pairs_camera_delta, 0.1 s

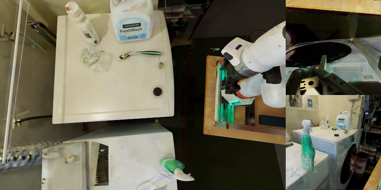R 354 -70 589, 11 17 98, -6 98 -17, 88. Camera 836, 0 -17 -99

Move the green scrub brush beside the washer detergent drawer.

position x=-20 y=-9 z=+6 rotation rx=+0.1 ry=-0.1 rz=-0.1
